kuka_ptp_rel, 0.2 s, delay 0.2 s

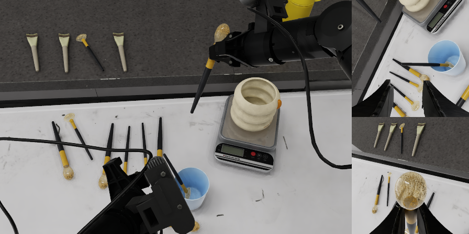R joints 10 99 -94 41 52 -20, 441 -99 312, 52 62 -58, 44 -79 -44, 13. L joints -72 74 -50 58 45 -37, 232 21 228, 74 -33 -59, -67 -41 -62, 29. Camera 8 -8 717, 59 -2 -81, -4 -100 0

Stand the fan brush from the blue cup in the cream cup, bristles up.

R: PTP_REL {A1 -2.04, A2 0.35, A3 0.27, A4 -1.11, A5 -0.99, A6 -3.62}
R: GRIP(0.0)
L: PTP_REL {A1 -0.19, A2 1.81, A3 -1.73, A4 -0.75, A5 1.56, A6 7.98}
L: GRIP(30.2)
